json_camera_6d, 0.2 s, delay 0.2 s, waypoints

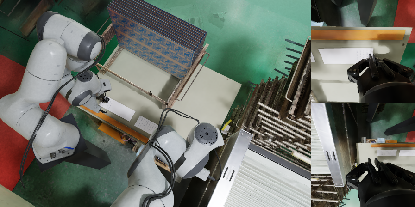R 148 199 1009, 1 32 95, -87 -47 17, 20. L -318 -19 1416, 1 31 95, -88 -45 16, 9. Camera 1354, -1 -32 -95
{"right": {"position": [0.148, 0.199, 1.009], "rotation": [-0.493, 0.824, -0.279, -0.870, -0.465, 0.165], "gripper": 0.020}, "left": {"position": [-0.318, -0.019, 1.416], "rotation": [-0.482, 0.834, -0.270, -0.876, -0.454, 0.162], "gripper": 0.009}}

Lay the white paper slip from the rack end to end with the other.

{"right": {"position": [0.148, 0.198, 1.010], "rotation": [-0.490, 0.825, -0.280, -0.871, -0.461, 0.166], "gripper": 0.020}, "left": {"position": [-0.321, -0.015, 1.415], "rotation": [-0.486, 0.831, -0.270, -0.874, -0.459, 0.161], "gripper": 0.000}}
